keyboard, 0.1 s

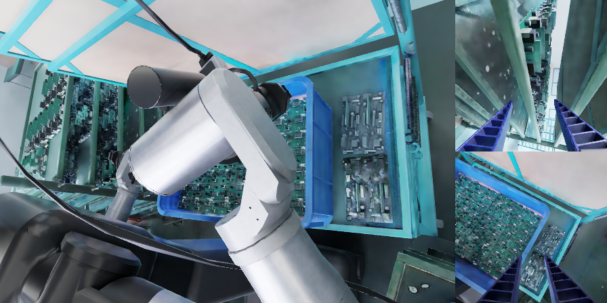R -220 403 220, -24 82 52, 90 0 43, 35. L -1042 571 309, -95 23 23, -23 -97 2, 63. Camera 839, -59 75 29, 78 62 0

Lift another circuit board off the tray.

L> d4 r5 s3 e2
